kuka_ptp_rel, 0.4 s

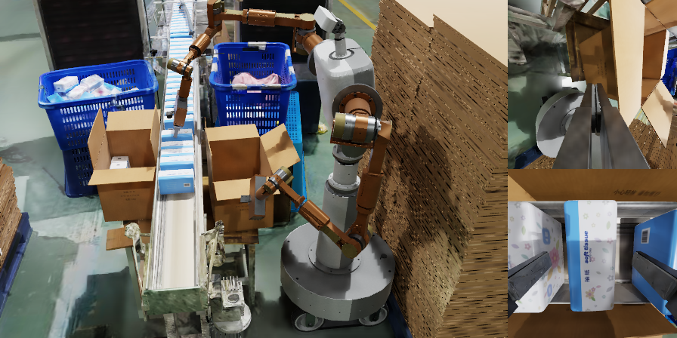R joints 12 61 -5 -77 79 73 66, 608 -228 454, 27 -6 -96, 1 -100 6, 84. L joints 72 94 -67 -115 -29 80 -42, 317 145 312, 17 -65 -74, -11 -76 64, 0. Camera 458 1622 1490, -9 -82 -56, -99 10 0

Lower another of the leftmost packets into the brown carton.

R: PTP_REL {A1 -2.31, A2 0.77, A3 -0.70, A4 1.01, A5 -1.64, A6 -1.84, A7 0.57}
R: GRIP(43.7)
